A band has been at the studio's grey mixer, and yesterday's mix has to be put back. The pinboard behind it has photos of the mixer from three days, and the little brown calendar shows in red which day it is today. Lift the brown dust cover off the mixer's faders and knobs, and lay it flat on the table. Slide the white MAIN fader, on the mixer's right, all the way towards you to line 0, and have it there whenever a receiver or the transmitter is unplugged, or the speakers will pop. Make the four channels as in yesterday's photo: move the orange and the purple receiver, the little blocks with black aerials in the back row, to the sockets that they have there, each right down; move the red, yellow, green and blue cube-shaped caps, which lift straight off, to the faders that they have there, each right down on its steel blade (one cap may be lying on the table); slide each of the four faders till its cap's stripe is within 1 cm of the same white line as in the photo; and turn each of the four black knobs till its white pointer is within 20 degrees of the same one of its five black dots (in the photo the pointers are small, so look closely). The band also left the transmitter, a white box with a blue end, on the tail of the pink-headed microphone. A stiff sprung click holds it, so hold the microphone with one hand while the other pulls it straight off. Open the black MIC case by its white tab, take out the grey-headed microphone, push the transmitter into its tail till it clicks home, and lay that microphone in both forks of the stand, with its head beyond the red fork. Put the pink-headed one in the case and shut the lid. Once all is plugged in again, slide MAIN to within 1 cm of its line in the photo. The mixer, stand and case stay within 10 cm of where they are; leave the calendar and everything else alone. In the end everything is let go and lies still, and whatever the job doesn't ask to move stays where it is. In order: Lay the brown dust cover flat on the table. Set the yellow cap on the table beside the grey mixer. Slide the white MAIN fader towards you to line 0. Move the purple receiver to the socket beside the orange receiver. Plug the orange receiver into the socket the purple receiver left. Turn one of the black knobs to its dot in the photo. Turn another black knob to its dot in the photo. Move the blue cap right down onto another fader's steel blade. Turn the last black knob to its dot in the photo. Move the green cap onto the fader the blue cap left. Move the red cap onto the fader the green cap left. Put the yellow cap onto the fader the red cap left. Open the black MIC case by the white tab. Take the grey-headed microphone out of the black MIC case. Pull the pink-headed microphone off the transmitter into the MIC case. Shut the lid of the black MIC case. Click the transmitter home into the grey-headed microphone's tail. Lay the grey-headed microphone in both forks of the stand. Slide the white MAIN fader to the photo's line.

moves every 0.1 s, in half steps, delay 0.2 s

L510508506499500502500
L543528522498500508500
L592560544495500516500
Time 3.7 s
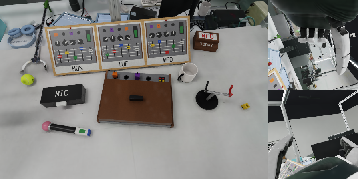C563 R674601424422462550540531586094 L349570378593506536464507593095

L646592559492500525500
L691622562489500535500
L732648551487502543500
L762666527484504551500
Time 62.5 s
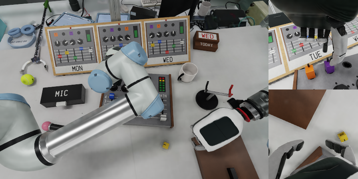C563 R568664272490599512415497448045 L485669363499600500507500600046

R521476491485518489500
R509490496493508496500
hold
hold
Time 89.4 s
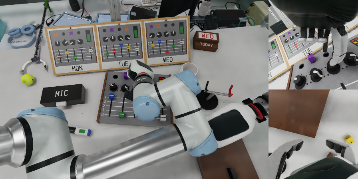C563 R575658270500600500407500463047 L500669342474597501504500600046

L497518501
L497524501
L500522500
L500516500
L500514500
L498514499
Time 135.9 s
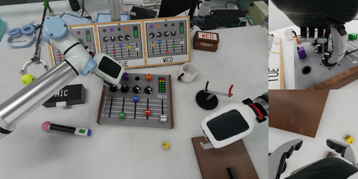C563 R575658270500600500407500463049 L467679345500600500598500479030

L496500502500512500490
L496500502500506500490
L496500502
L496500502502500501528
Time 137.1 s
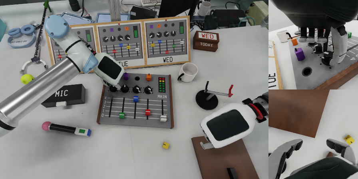C563 R575658270500600500407500463049 L466680345500600500595500469046

L500474500
L497476498
L497476498
L497476498
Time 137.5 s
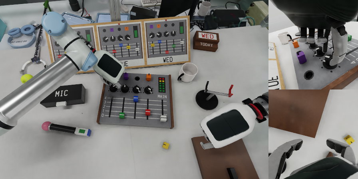C563 R575658270500600500407500463049 L467676346500600500595500469046

L497476501
L498474499
L498476499
L498488499
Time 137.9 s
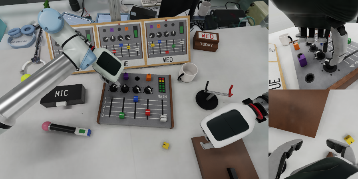C563 R575658270500600500407500463049 L467671346500600500595500469046

hold
hold
hold
L504502493
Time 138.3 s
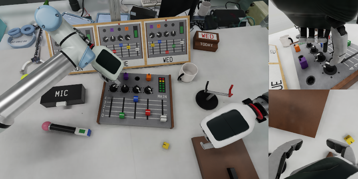C563 R575658270500600500407500463049 L467669346500600500595500469046

L516502477498496499500
L535504451498492496500
L555506425497488494500
L559508410497486494500
L558508400496484495500
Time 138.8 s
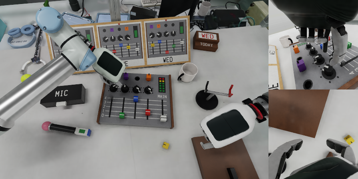C563 R575658270500600500407500463050 L470669341501600499596499472046

L551508393497482498500
L538506390500482500500
L525506394501482503500
L510506404502484504500
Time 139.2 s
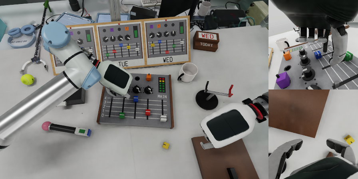C563 R575658270500600500407500463050 L479669323504600498598496482046

L502506418501486505500
L496504435503490506500
L496504459501494505500
L498502480
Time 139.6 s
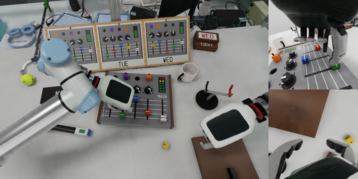C563 R575658270500600500407500463050 L481670307501600499600499492046

L500502493
L503502495
L502502497
L502502497
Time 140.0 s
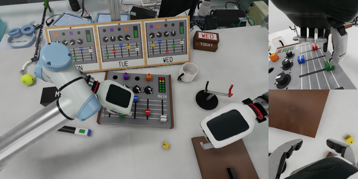C563 R575658270500600500407500463050 L480670304499600500600501494047

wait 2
L501512498
L501524498
L500532500
L500534500
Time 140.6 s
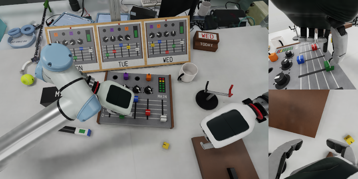C563 R575658270500600500407500463050 L481671303499600500600501494047

L500534500
L500526500
L500522500
L500520500
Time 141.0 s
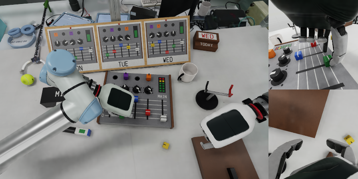C563 R575658270500600500407500463050 L481677303499600500600501494047

L500520500
L499514502
L499506502
hold
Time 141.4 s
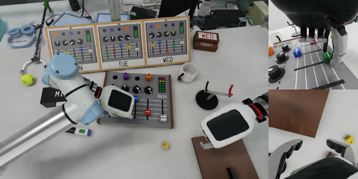C563 R575658270500600500407500463050 L481680303499600500600501494047

L500502500501500498491
L500502500501500498491
L500500500501500498483
L500498500500500500483
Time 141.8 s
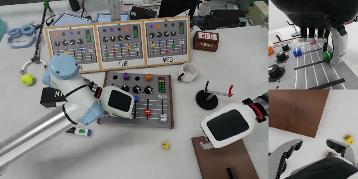C563 R575658270500600500407500463050 L481681303500600500600500494045

L500498500500502500483
L500500500500502500484
L500500500500500500486
L501500503500498500487
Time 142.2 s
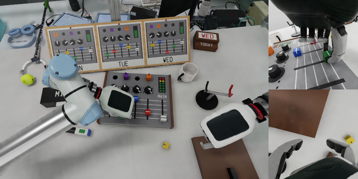C563 R575658270500600500407500463050 L481681303500600500600500493024

L499500502500500500491
L498500499500500500491
L500488500500500500491
L499476502
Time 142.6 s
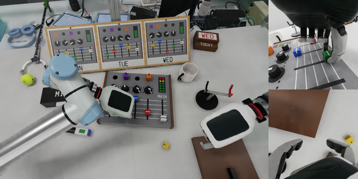C563 R575658270500600500407500463050 L481681303500600500600500493023

L499468502
L500466500
L502476501
L502476501
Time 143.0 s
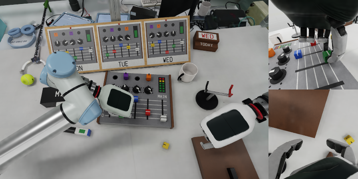C563 R575658270500600500407500463050 L480677303500600500600500494023

L502474501
L502464501
L502474501
L500486500
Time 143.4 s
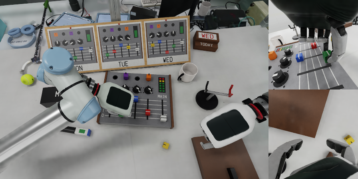C563 R575658270500600500407500463050 L480673303500600500600500494023

hold
hold
hold
hold
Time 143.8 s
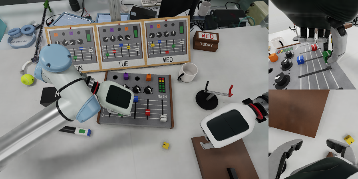C563 R575658270500600500407500463050 L481670303500600500600500494023

L495500516
L478502554499500497490
L454504603
L428502632499500497490
L418500628
L437496593499500497490
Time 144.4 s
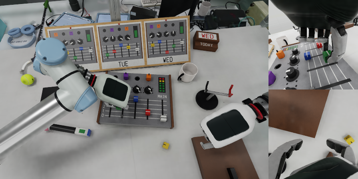C563 R575658270500600500407500463050 L476671315501600500600499494023

L469498545
L491500511
hold
hold
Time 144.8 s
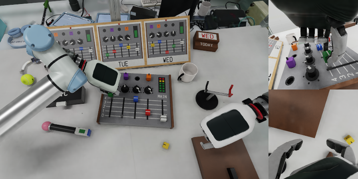C563 R575658270500600500407500463050 L466670329503600499600497494023

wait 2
L500510500
L500516500
L500522500
L502518497
L504518498
L504516498
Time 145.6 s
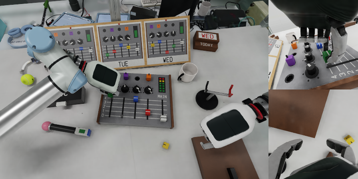C563 R575658270500600500407500463050 L465673330502600500600498494023

L503518499
L504512498
L502512497
L502512497
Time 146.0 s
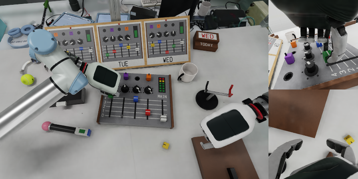C563 R575658270500600500407500463050 L465675330502600500600498494023

L501514498
L504510498
L504510498
L504510498
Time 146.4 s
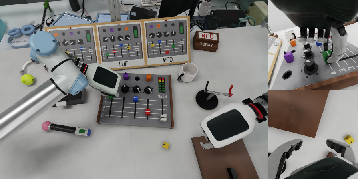C563 R575658270500600500407500463050 L465677330502600500600498494023

L502510497
L502510497
L502510497
L503512495
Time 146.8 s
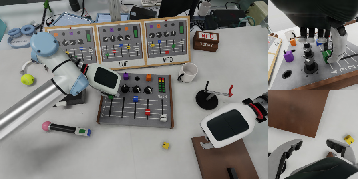C563 R575658270500600500407500463050 L465678330503600500600497494023

L501512494
L501512494
L501512494
L501512494
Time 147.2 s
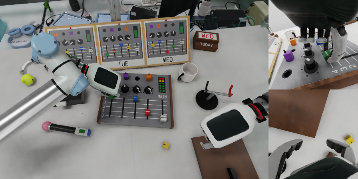C563 R575658270500600500407500463050 L466679330503600500600497494023

L500512493
L499512495
L500512496
L500512496
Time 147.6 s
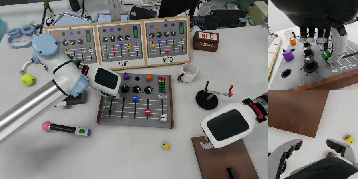C563 R575658270500600500407500463050 L466679330503600500600497494023

L500512496
L500508493
L500508493
L500506493
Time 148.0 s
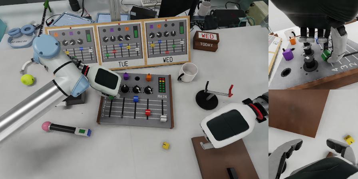C563 R575658270500600500407500463050 L466680330503600500600497494023

L500504496
L500504496
L500504496
L500504496
L500504496
L500504496
L500504496
L500504496
L500504496
L500504496
L500504496
L500504496
L500504496
L500504496
L500492496
L500480496
L500476496
L500472500
L502470501
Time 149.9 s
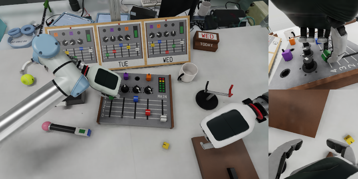C563 R575658270500600500407500463050 L466679329503600499600497494023

L502470501
L503470502
L502470501
L504472500
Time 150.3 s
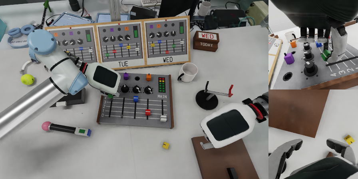C563 R575658270500600500407500463050 L465674329502600499600498494023

L502484501
L504492500
L502496501
L502496501
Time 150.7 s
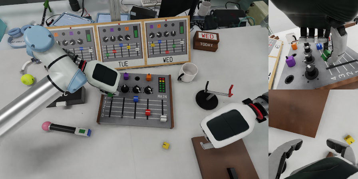C563 R575658270500600500407500463050 L465671329502600499600498494023

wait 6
L503502499504500500490
L507508500511500497490
L514518499520502493490
L518528497528502491490
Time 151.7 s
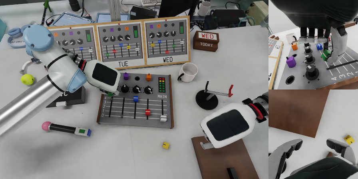C563 R575658270500600500407500463050 L466670330503600501600497494023

L518530497537504492490
L517528498544504491490
L511524497549504491490
L506516497552502493490
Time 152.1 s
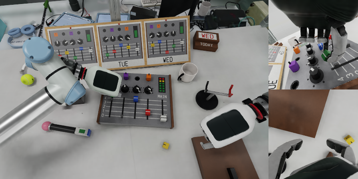C563 R575658270500600500407500463050 L469674330508598520599494491023

L498506496553502496490
L491496495554502499490
L482488494550502501490
L479484492545502503490
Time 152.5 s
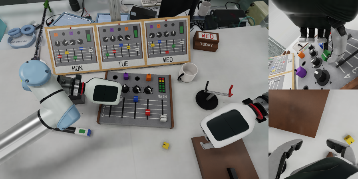C563 R575658270500600500407500463050 L470675330513585550599493487023

L479484492536502505490
L483486493529502505490
L490492494519500504490
L493500496509500501490
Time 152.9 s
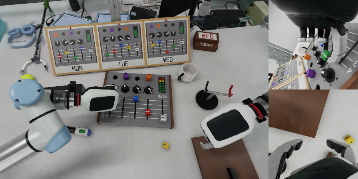C563 R575658270500600500407500463050 L467672330512569572599499484023

L498504496
L500504496
L500504496
L500504496
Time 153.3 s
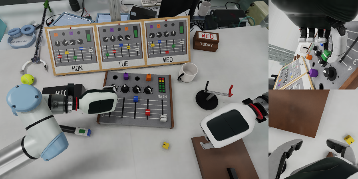C563 R575658270500600500407500463050 L466671329512564576599500484023

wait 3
L500510500497500501490
L500518500
L500524500
L500514500
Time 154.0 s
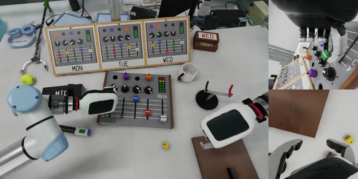C563 R575658270500600500407500463050 L466672329512565575599500484023

L498514499499498502490
L500514500
L500518500
L501516503
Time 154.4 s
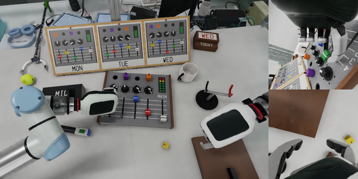C563 R575658270500600500407500463050 L466675329511565575599501485023

L502514501
L500512500
L498510499
L498510499
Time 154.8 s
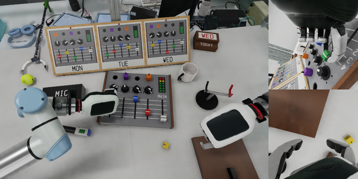C563 R575658270500600500407500463050 L466677329511566575599501485023

L497508501
L500508500
L500508500
L498510499
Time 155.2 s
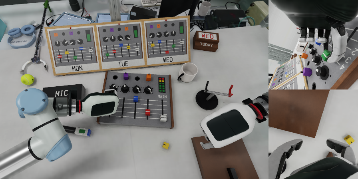C563 R575658270500600500407500463050 L466678329511565575599501485023

L498512496
L498514496
L498516496
L496514495
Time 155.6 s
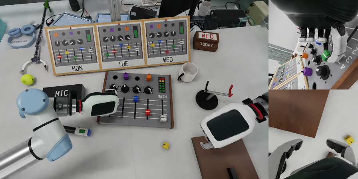C563 R575658270500600500407500463050 L466678330511565575599501485023

L497514494
L497514494
L497514494
L496514495
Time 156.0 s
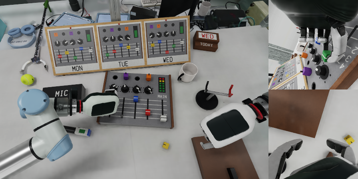C563 R575658270500600500407500463050 L466679330511565575599501485023

L496516495
L497516494
L497516494
L497514494
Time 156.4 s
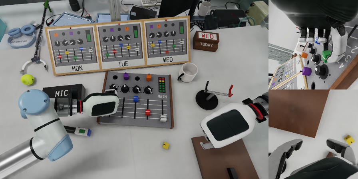C563 R575658270500600500407500463050 L466680330511565575599500485023

L497512494
L497510494
L497508494
L499506495
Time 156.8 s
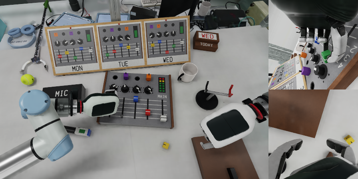C563 R575658270500600500407500463050 L466681329511565575599501485023

L499506495
L498506496
L498506496
L498506496
L498506496
L498506496
L498506496
L498506496
L498506496
L498506496
L498506496
L498506496
L498494496
L498482496
L498478496
L499472502
L499470502
L500472504
L500472504
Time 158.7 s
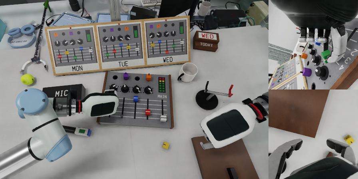C563 R575658270500600500407500463050 L466677328511566575599501485023

L501470503
L499470502
L499482502
L499494502
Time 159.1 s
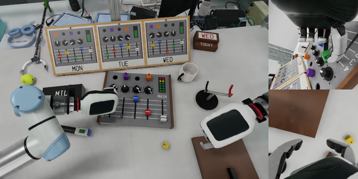C563 R575658270500600500407500463050 L466673329511566575599501485023

hold
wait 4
L501500503497500498490
L508506502488500497490
L514512504477500496490
